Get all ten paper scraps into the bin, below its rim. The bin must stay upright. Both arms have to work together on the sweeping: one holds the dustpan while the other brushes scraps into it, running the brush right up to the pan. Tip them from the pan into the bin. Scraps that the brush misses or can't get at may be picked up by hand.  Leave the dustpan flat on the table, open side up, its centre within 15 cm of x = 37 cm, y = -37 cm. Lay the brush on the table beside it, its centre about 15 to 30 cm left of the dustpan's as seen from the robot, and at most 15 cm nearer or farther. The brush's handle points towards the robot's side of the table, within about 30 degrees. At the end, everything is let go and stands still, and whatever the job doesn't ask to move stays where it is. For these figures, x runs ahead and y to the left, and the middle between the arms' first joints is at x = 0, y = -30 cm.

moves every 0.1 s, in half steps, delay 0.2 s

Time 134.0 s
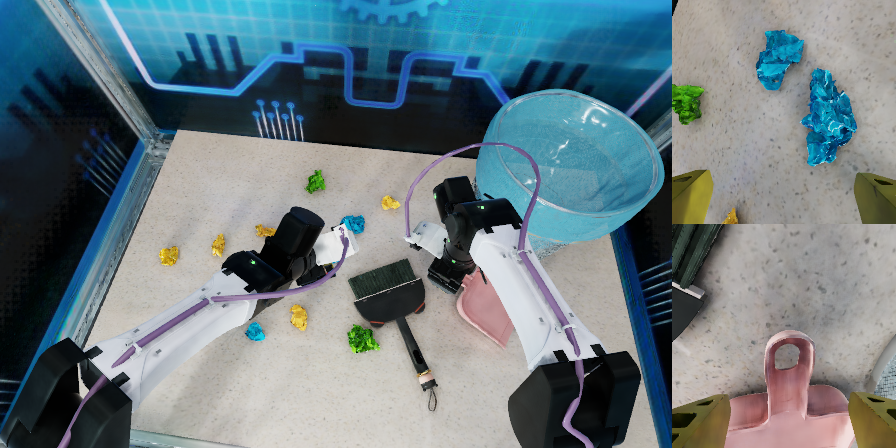C562 R561674314518598506558485580059 L493666326529576558537546420071

R495530511
R497530510
R497526508
R497522508
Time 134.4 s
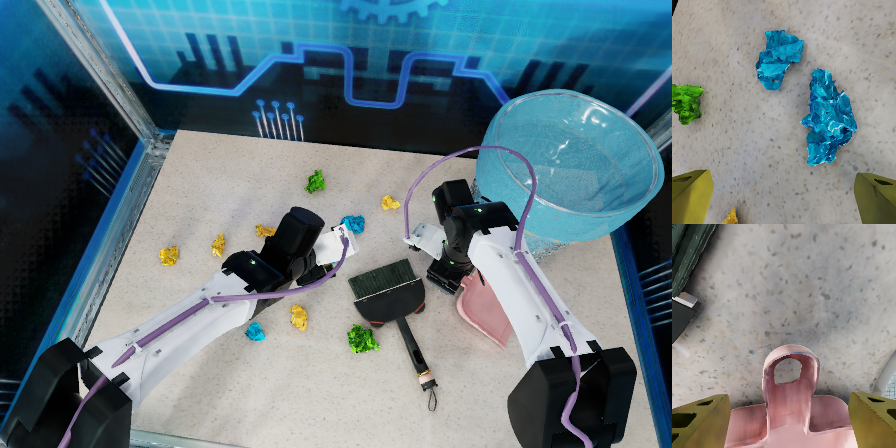C562 R561676315518598506558484580059 L493666326529576558537546420071

R497518508
R497518506
R497516505
R497516505
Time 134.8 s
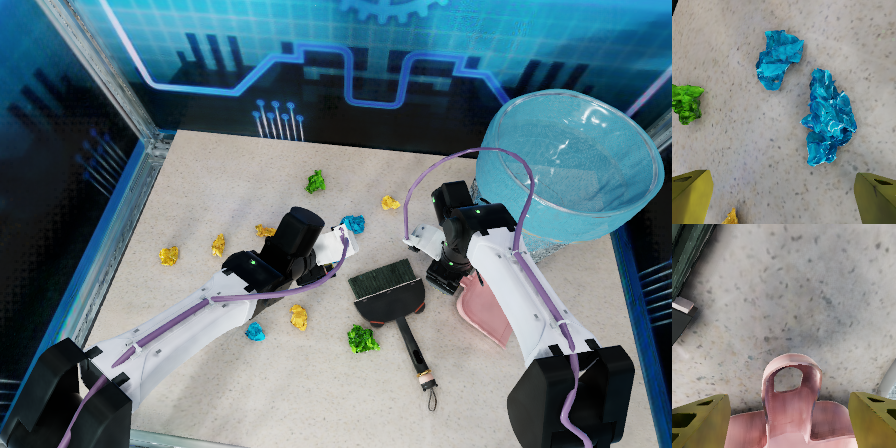C562 R561678315518598507558484580059 L493666326529576558537546420071

R497510505
R497506506
R497502505
hold
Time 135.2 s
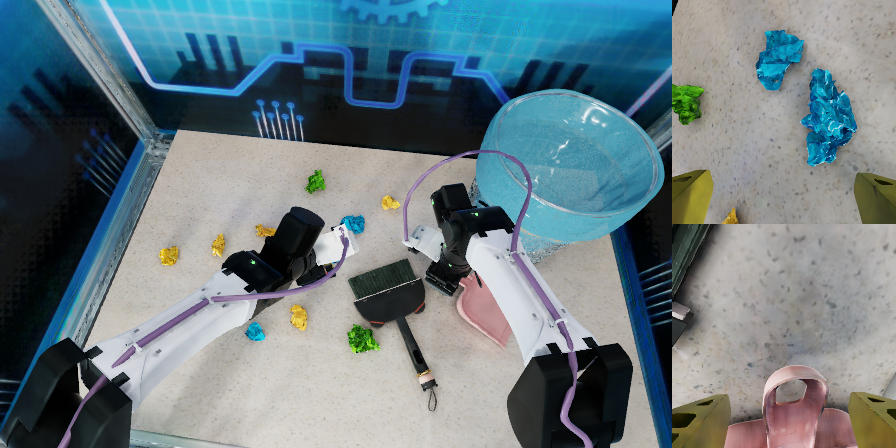C562 R561680315518598507558484580059 L493666326529576558537546420071

hold
hold
hold
R498500498500500500460
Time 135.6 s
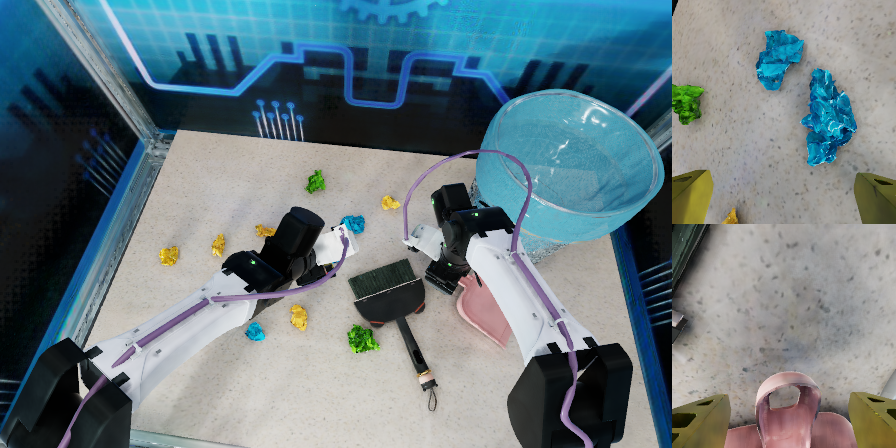C562 R561680316517598508558483580059 L493666326529576558537546420071

R498500498500500500460
R498500498500500500461
R498498500500500500476
R498498500500500500477
